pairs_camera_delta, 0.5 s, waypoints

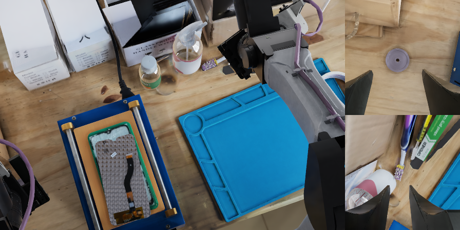R 119 -120 944, 1 -19 98, 60 79 15, 27. L -296 140 864, -33 -38 87, 87 -48 12, 71. Camera 952, 0 -30 -96

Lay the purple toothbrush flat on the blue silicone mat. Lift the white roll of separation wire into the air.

R: position x=-5 y=-3 z=+29 rotation rx=-0.3 ry=+0.2 rz=+8.5 grip=-1 | L: position x=-1 y=+4 z=+28 rotation rx=+1.2 ry=-1.4 rz=-0.9 grip=-1
